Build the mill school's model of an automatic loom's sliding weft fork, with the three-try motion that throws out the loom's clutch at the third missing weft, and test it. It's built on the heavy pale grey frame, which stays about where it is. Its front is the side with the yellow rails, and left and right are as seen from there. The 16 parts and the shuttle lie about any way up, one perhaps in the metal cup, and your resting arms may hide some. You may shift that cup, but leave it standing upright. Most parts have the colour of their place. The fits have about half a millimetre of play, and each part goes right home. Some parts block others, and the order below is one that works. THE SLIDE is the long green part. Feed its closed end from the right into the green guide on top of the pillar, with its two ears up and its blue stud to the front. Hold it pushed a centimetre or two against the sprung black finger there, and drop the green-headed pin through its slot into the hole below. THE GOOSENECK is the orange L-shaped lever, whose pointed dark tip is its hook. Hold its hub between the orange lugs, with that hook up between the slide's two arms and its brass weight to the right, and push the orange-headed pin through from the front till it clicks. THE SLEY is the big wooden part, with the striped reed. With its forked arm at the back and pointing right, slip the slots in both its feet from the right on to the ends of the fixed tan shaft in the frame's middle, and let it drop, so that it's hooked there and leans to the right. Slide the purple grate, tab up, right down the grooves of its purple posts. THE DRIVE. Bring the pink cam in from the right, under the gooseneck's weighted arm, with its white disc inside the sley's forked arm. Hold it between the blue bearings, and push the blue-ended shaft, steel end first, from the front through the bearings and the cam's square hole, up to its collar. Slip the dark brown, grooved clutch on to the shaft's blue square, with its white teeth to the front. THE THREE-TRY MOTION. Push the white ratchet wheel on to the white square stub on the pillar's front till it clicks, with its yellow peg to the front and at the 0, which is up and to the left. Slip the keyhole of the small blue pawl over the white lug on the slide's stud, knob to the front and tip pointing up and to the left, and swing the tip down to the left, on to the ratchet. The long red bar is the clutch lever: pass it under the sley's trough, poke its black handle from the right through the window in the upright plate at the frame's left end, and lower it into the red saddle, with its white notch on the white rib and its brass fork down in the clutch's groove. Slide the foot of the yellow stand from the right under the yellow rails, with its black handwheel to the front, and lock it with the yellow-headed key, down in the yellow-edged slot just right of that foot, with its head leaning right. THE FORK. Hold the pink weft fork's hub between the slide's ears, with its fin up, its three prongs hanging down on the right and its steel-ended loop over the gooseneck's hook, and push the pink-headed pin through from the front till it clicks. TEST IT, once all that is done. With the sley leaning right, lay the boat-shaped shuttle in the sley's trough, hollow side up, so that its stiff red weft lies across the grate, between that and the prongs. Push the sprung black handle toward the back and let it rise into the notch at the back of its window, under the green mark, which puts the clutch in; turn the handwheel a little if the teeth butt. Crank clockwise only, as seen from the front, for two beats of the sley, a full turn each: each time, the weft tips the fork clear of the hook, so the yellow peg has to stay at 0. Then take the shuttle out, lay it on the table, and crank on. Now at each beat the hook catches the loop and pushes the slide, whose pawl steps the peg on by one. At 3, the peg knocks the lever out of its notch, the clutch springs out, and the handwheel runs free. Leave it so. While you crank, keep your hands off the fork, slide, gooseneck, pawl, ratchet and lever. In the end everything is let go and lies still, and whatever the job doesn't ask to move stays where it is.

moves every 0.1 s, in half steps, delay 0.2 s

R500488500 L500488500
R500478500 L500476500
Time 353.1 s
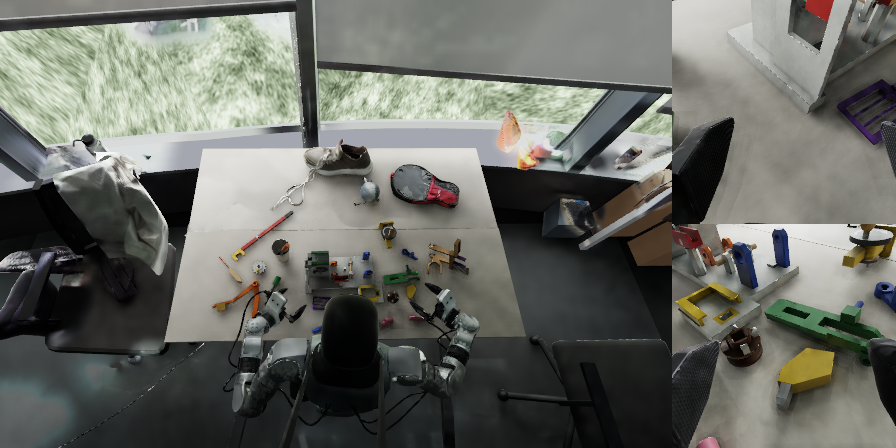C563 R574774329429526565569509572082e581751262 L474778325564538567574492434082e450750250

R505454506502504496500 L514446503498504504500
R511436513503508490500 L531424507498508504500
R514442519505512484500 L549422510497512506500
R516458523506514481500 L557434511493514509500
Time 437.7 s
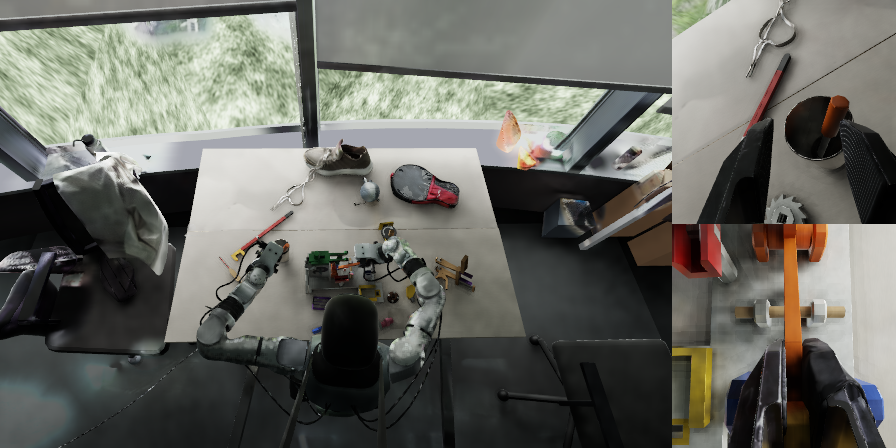C563 R525776353441581498494498600009e568722314 L459755359523552582584532456036e433715283

L510520495491502509500
L510516497493502509500
L512510501495502509500
L512510501493502509500
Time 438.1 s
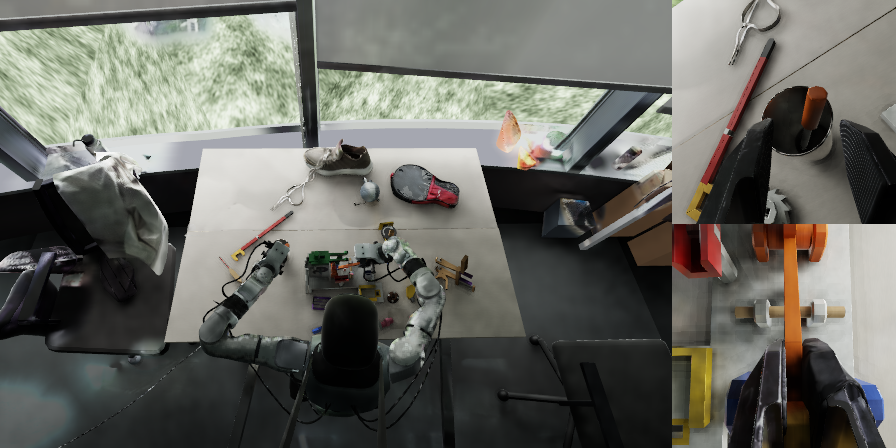C563 R525776353441581498494498600009e568722314 L463758359522558578583531453036e433719285

L508508499495502509500
L502506498497502506500
hold
hold
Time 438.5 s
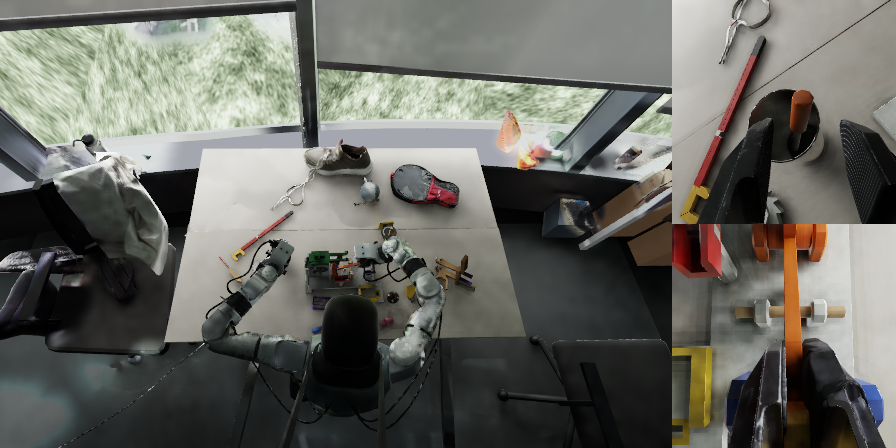C563 R525776353441581498494498600009e568722314 L465759359522561576581532451036e433721287

hold
hold
hold
hold
hold
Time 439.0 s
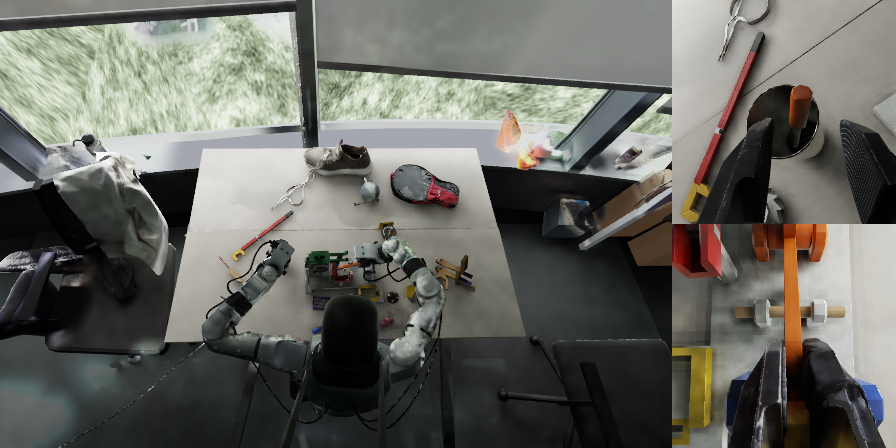C563 R525776353441581498494498600009e568722314 L465759359521561576581532451036e433721287

hold
L496498504498508498500
L495498509494518497500
L491498513492522497500
L491498513491522495500
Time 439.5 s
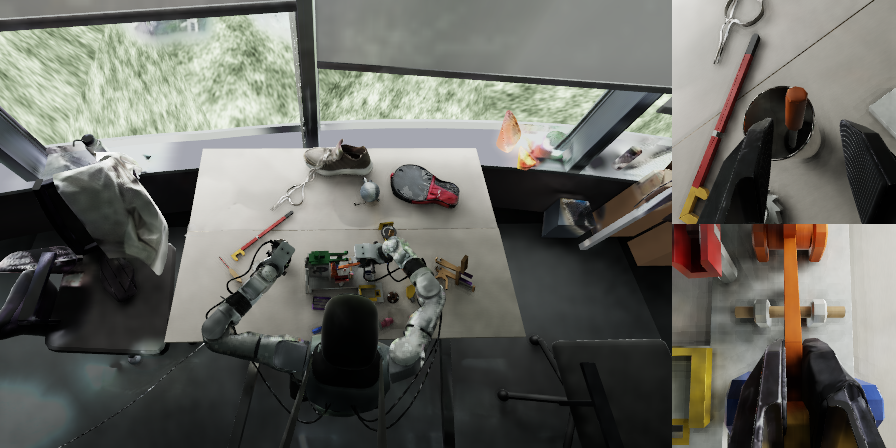C563 R525776353441581498494498600009e568722314 L465759359526563573578531446036e433721287

L495508512494514497500
L499514516496506498500
L505518516
L503520514
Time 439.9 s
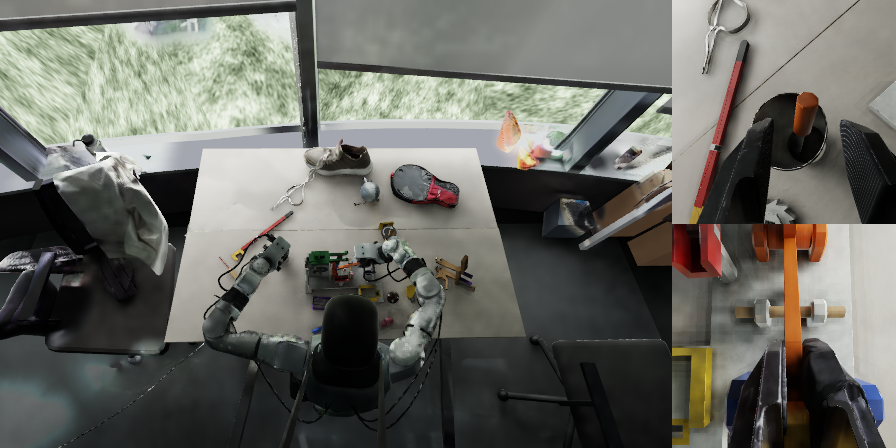C563 R525776353441581498494498600009e568722314 L464760361535564568573527437036e434722289

L501518512
L503514512
L503510510
L503510510
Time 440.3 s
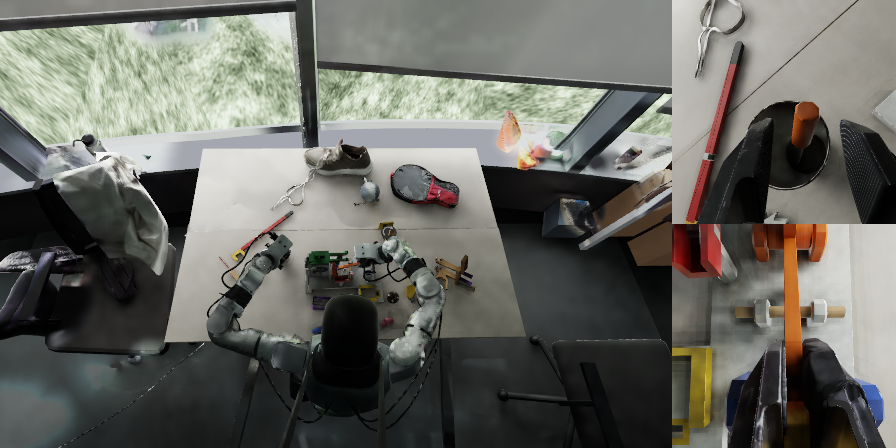C563 R525776353441581498494498600009e568722314 L465762364534565568573527437036e435725292

L503510512
L505508510
L503506506
hold
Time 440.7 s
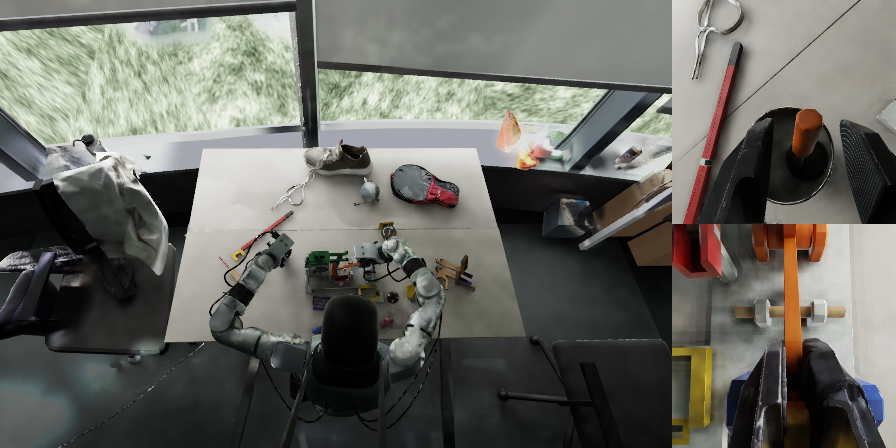C563 R525776353441581498494498600009e568722314 L466764366534565568573527437036e436727293

hold
hold
hold
hold
hold
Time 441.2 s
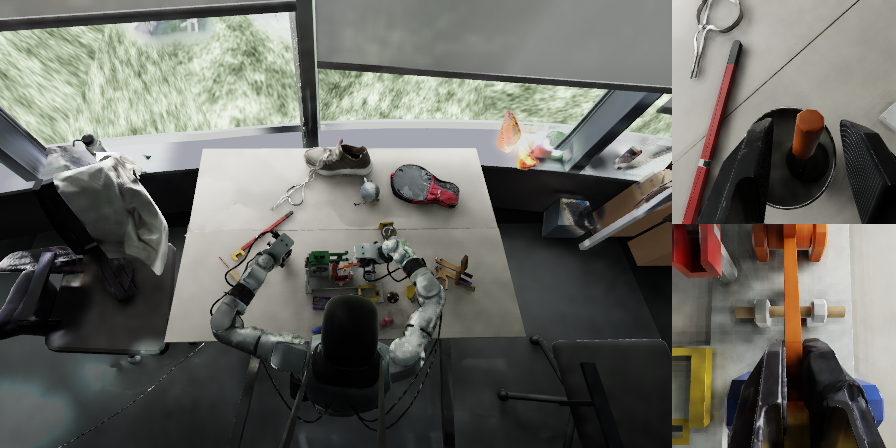C563 R525776353441581498494498600009e568722314 L466765366534566567573527437036e436727294

hold
L500498502
L500496502
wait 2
L500500500500500498463
L500500500500500498463
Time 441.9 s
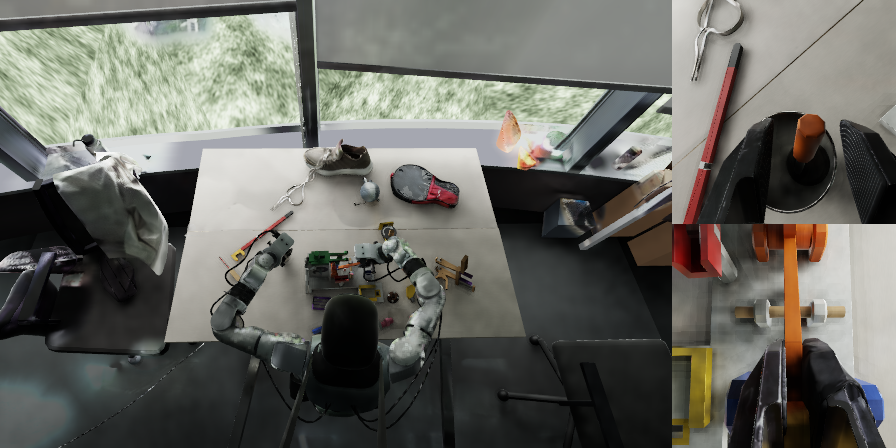C563 R525776353441581498494498600009e568722314 L466764366534565568573527437036e436727294

L500500500500500500478
L500498500500500500486
L500500500500500500486
L500500500500500500486
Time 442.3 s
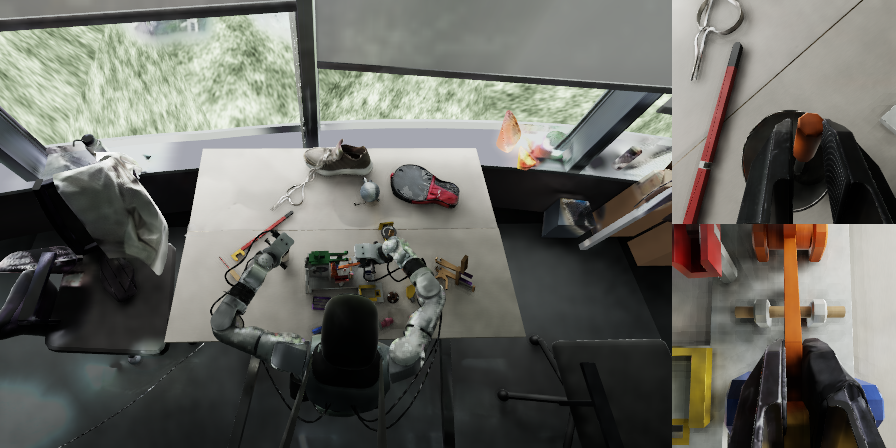C563 R525776353441581498494498600009e568722314 L466764366534565568573527437015e436727294

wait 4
L500494500
L502490500
L502486500
L502484500
L500470498500500498490
L500456498
L500446498
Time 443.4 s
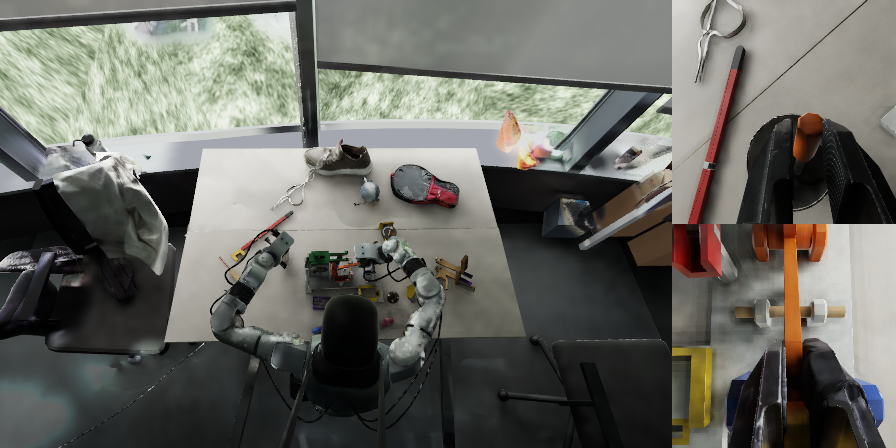C563 R525776353441581498494498600009e568722314 L466762366534565568573527437015e436725294

L502446498
L502446496
L502448496
L500450496
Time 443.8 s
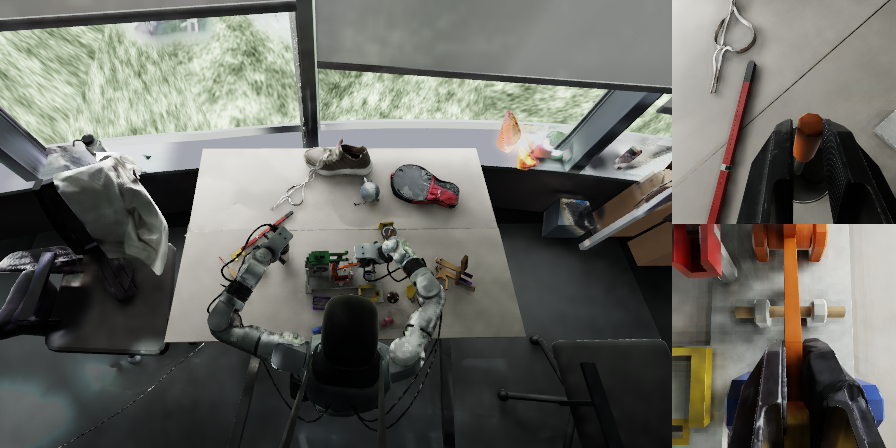C563 R525776353441581498494498600009e568722314 L466753366535565568573527437015e436722294

L498450496
L496470496
L496490498
L496500498
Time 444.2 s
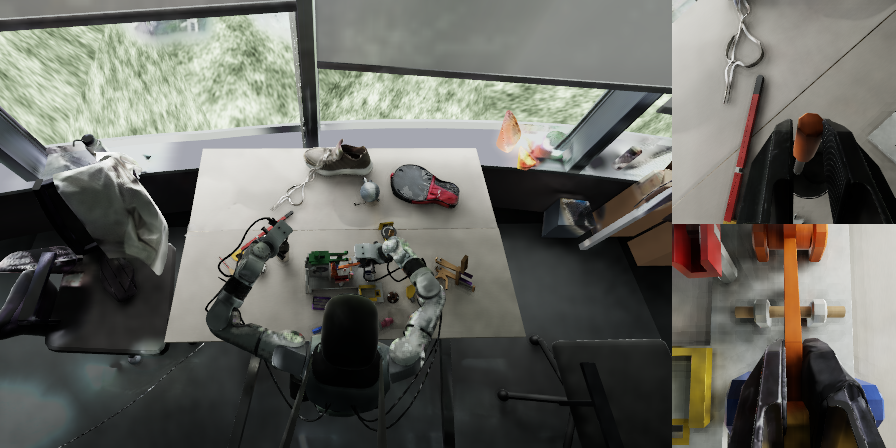C563 R525776353441581498494498600009e568722314 L467742366535564568572527437015e436718295

hold
hold
hold
hold
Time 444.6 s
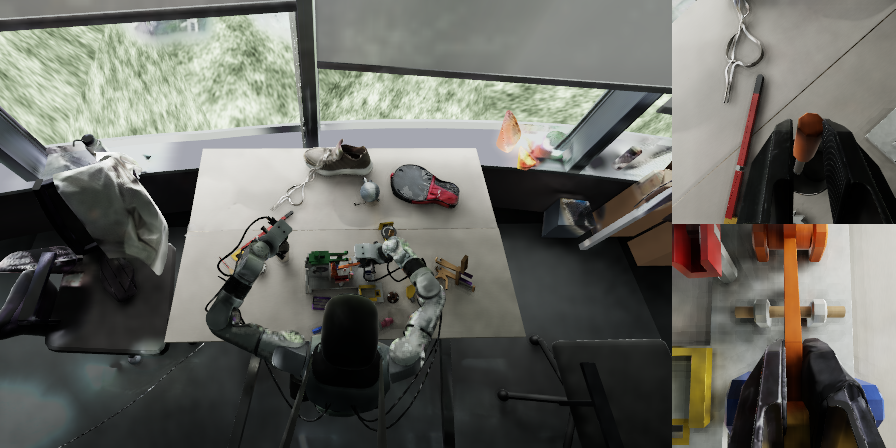C563 R525776353441581498494498600009e568722314 L466743366535565567573527437015e436717295

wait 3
L498488498504502500490
L498474496506504501490
L489480491518512504490
L481496486529520507490
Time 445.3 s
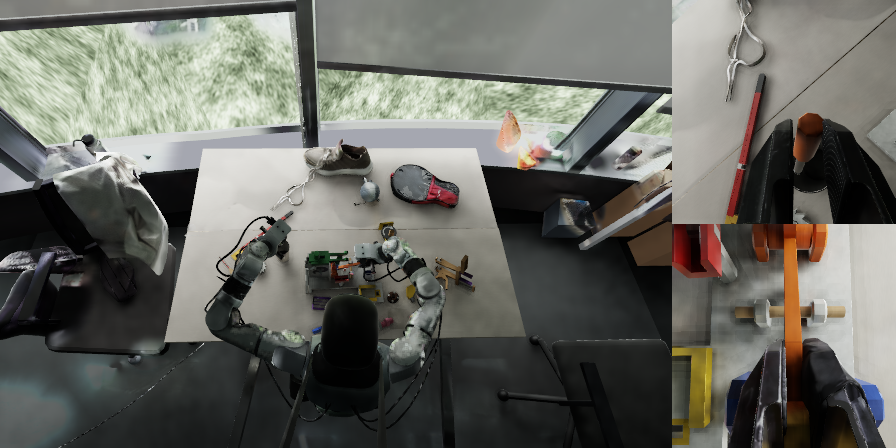C563 R525776353441581498494498600009e568722314 L465740366535564569573528437015e435716293

L485500485535524509490
L499484492541528506490
L503482494543526506490
L497490492541524506490
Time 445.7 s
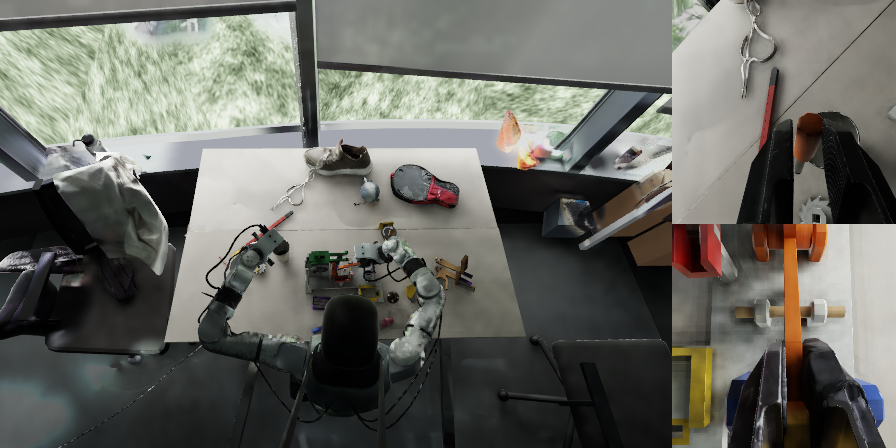C563 R525776353441581498494498600009e568722314 L460744361537558573563541435015e434711285

L497496488543526508490
L488510481539526512490
L485524471536524519490
L485530467534524521490
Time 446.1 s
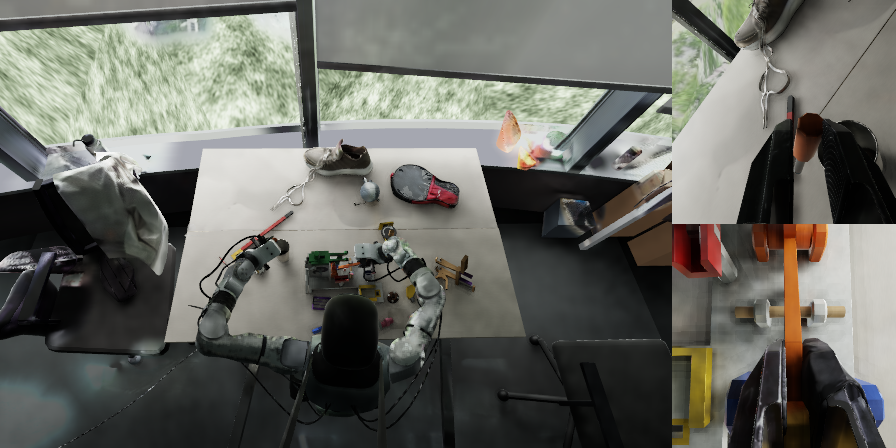C563 R525776353441581498494498600009e568722314 L458743359546541579551560439015e435706283

L490536461530524525490
L492538459529522528490
L498540456527524530490
L500540454523524530490
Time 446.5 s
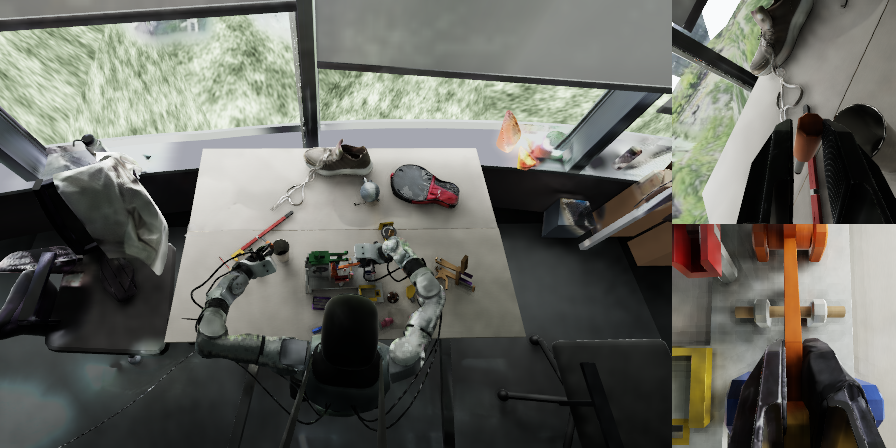C563 R525776353441581498494498600009e568722314 L457747354552531580533579448015e434710282

L504540451519524532490
L505540447515524535490
L507536447513524537490
L509536445509526537490
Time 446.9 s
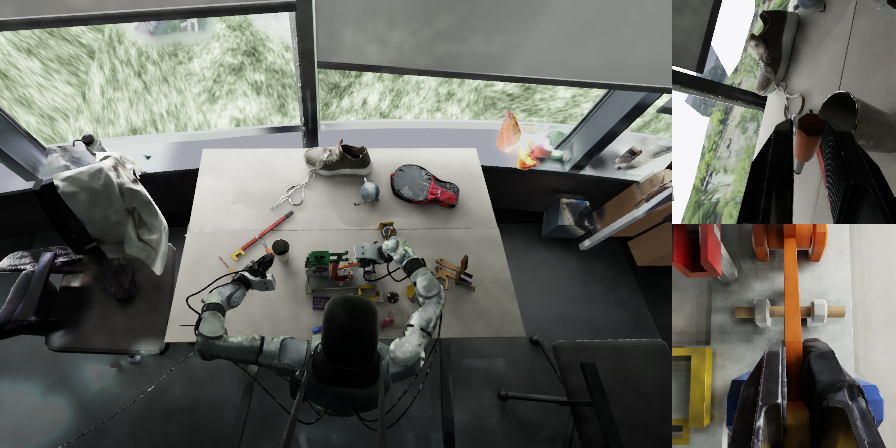C563 R525776353441581498494498600009e568722314 L458752347558529576510590458015e434710282

L511536445507526537490
L511534443503526536490
L513534441499524536490
L512532439497524536490
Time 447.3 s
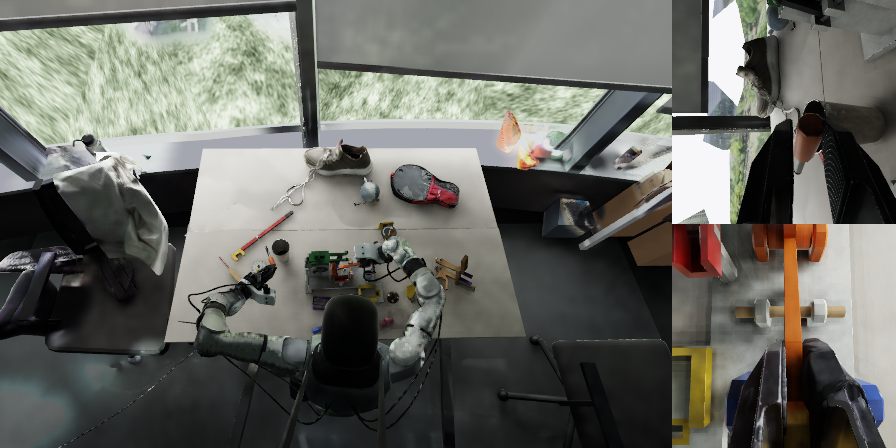C563 R525776353441581498494498600009e568722314 L460756339562537569482593466015e436704284

L516532436495524537490
L518532436493526537490
L526534433491526535490
L532534433489526535490
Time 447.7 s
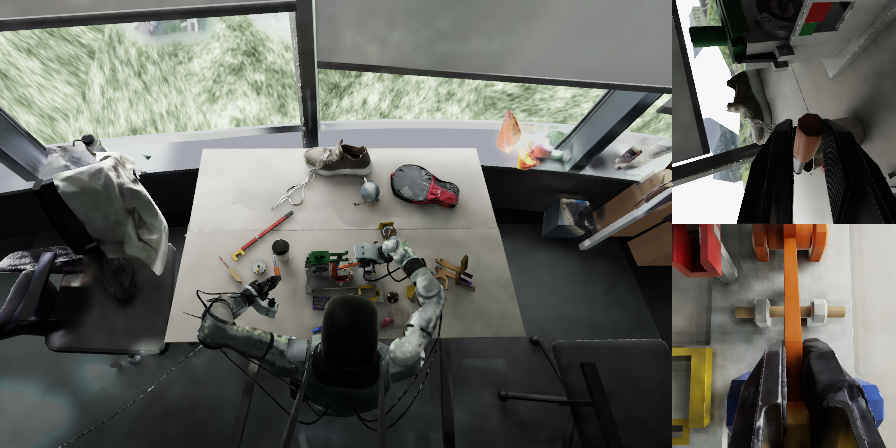C563 R525776353441581498494498600009e568722314 L465758330564550558457586473015e440697285

L542542432485522534490
L550552429483520532490
L543548440484514524490
L550540457491510517490
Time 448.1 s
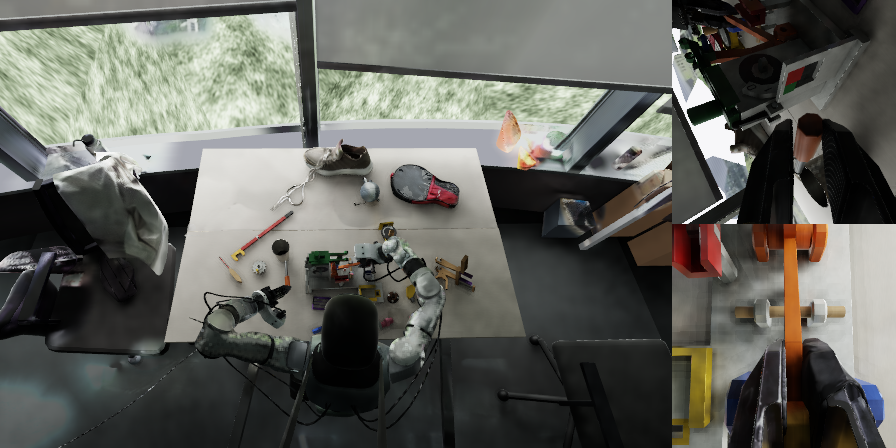C563 R525776353441581498494498600009e568722314 L473762322561564547436575480015e440694281

L562540470497506512490
L556534477499506506490
L557532485502502504490
L559538489507500505490
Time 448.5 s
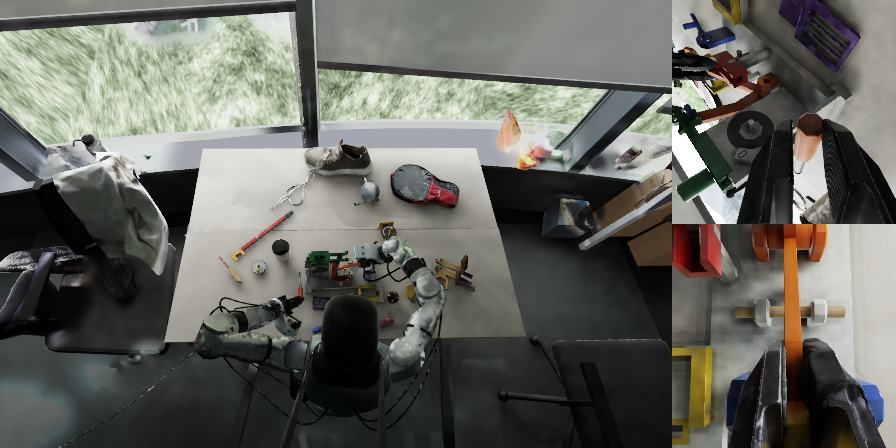C563 R525776353441581498494498600009e568722314 L483768317558569543430569484015e437700281

L553528487
L563518486508508495490
L573520483507510493490
L565514482507510491490
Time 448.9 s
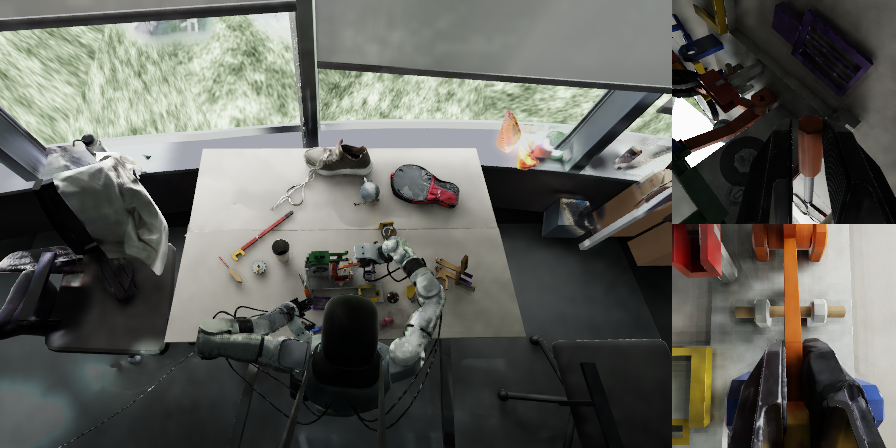C563 R525776353441581498494498600009e568722314 L488774319551571549425564484015e433716282

L553512487510508495490
L545514492508506499490
L549516491506506495490
L535510489504506498490
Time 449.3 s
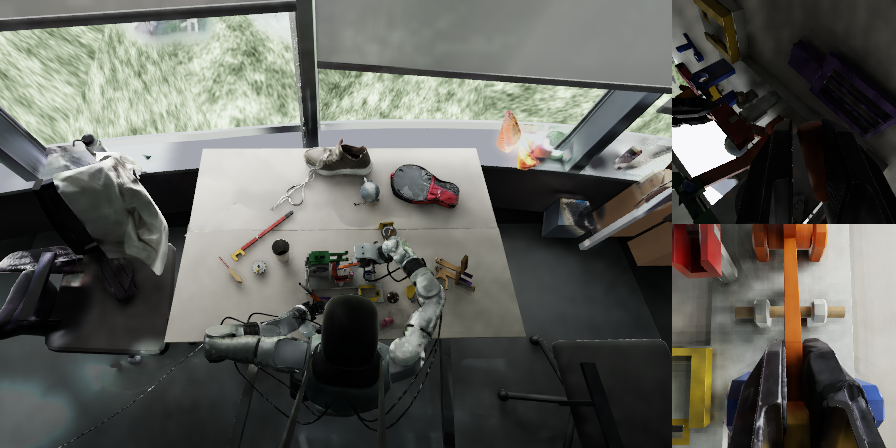C563 R525776353441581498494498600009e568722314 L499778318555567550427568489015e433730282

L529510487502506498490
L529510487
L529508487502506498490
L529506485502506498490
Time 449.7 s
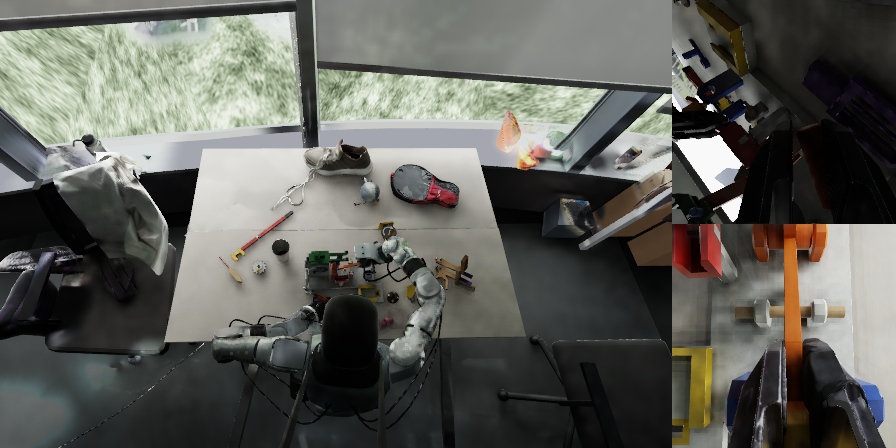C563 R525776353441581498494498600009e568722314 L503780319555566551427568492015e436738283

L525508486
L529506485500506496490
L530506481500508496490
L526502480497508494490
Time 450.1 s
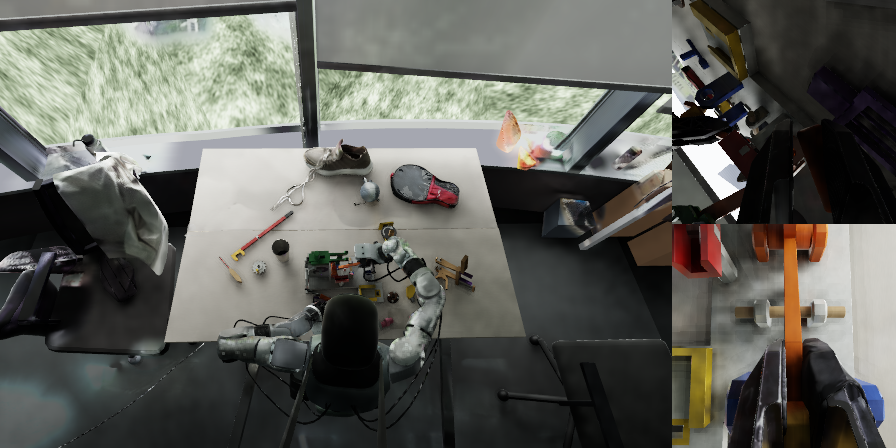C563 R525776353441581498494498600009e568722314 L505782320553565554426567493015e438742284

L514502483
L512502483496504496490
L512502481496504496490
L512500481496504496490
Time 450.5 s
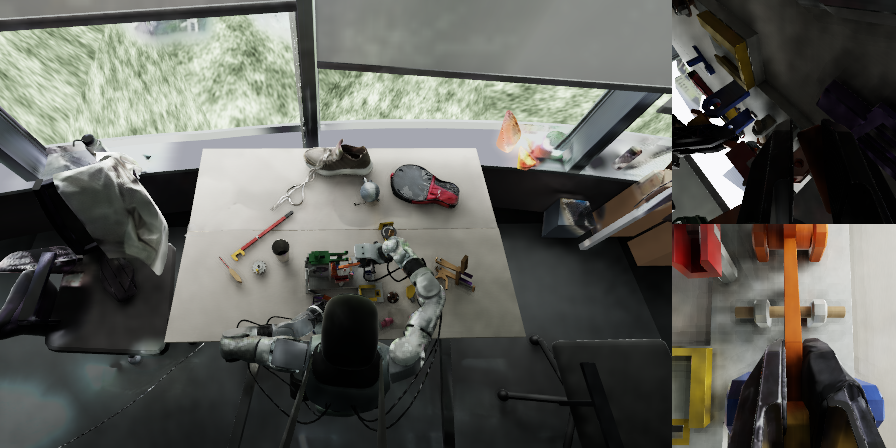C563 R525776353441581498494498600009e568722314 L507782320555565553426567495015e439744284

L512500481496504496490
L510498483
L505500489
L503500494
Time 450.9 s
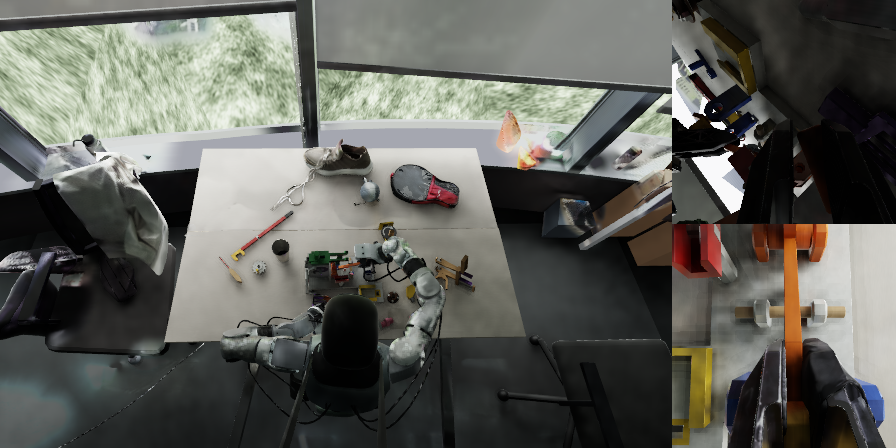C563 R525776353441581498494498600009e568722314 L508782318557565551427568495015e439744284

hold
hold
hold
hold
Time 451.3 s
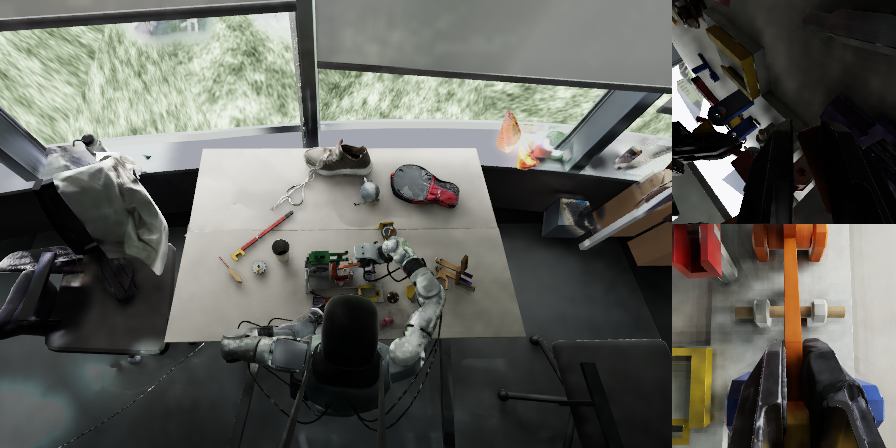C563 R525776353441581498494498600009e568722314 L509782318557565551427568495015e439744283

L497490492
L497480486500498500490
L479482494505488491490
L465490507509478485490
L445492515509494493490
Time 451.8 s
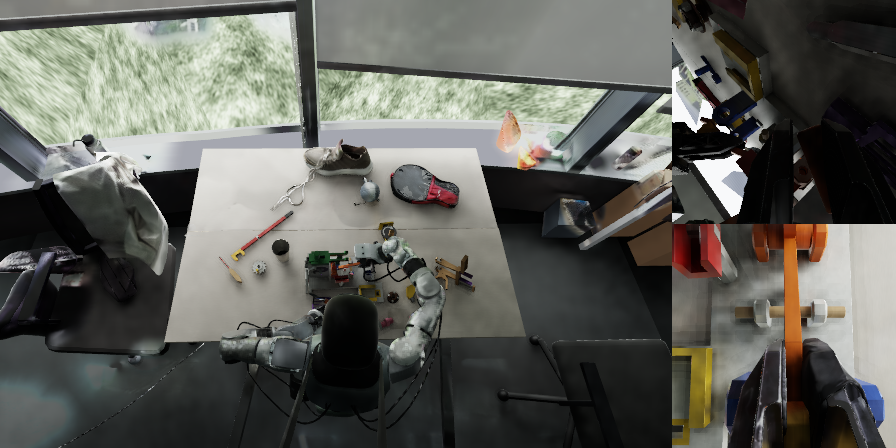C563 R525776353441581498494498600009e568722314 L508780315557564551428569494015e437741282

L436488520508516501490
L429492515499530508490
L435492510493534507490
L431494510488528505490
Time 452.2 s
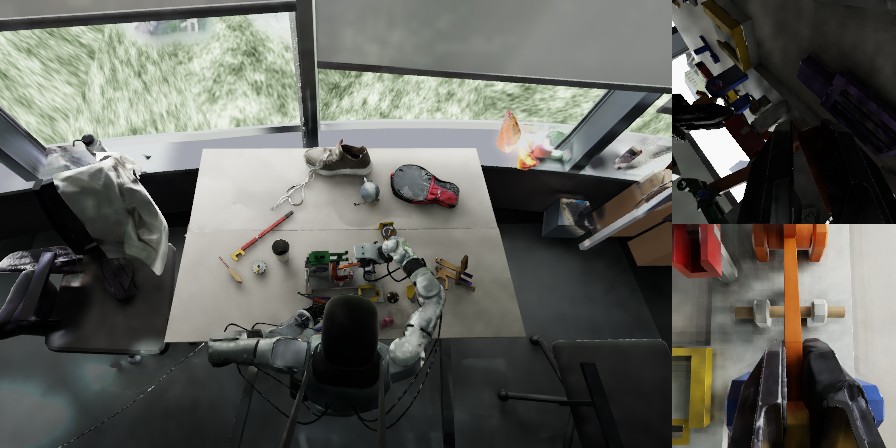C563 R525776353441581498494498600009e568722314 L496779317560562551428569501015e433729281

L423496511486524503490
L439498512488514501490
L433500514488508497490
L425498515487504493490
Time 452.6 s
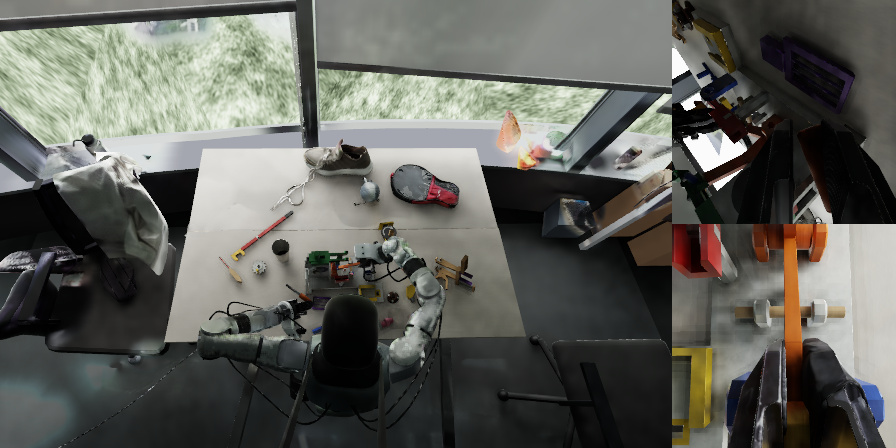C563 R525776353441581498494498600009e568722314 L484778318565567535426567509015e433715283

L413500518488500495490
L411498518487496491490
L415500518487494491490
L421502517489494491490
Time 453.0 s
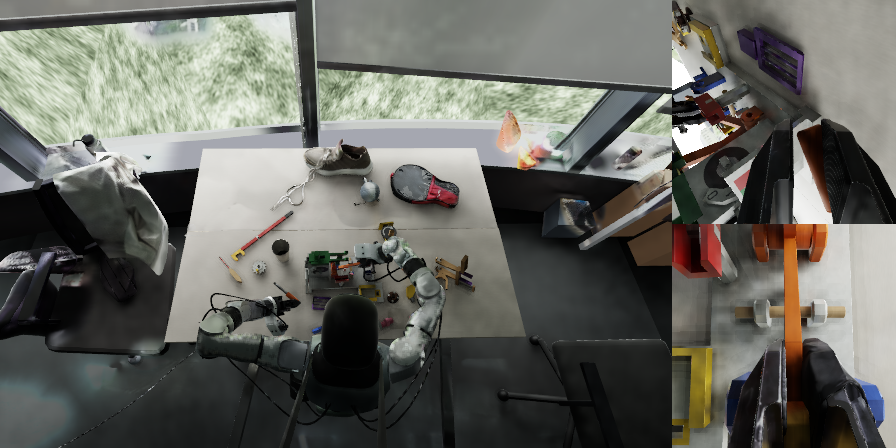C563 R525776353441581498494498600009e568722314 L473778318571565527431573505015e433713283

L435498516493494495490
L445500515496492496490
L453504514496492496490
L457506516496492496490
